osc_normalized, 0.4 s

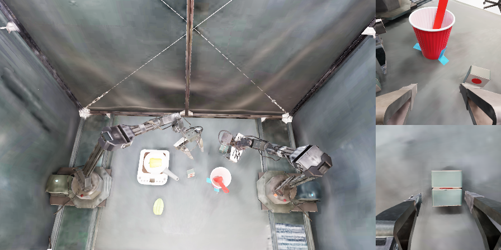R 213 -222 23, 16 43 -89, 93 -37 -1, 57. L 161 -59 100, -66 -53 -54, -63 77 2, 58. Camera -220 5 1234, 43 -1 -90, 2 -100 2

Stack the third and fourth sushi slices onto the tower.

[0.000, -0.004, 0.004, -0.001, 0.001, 0.001, -0.69, 0.222, -0.282, -0.081, 0.006, -0.001, 0.307, -0.70]
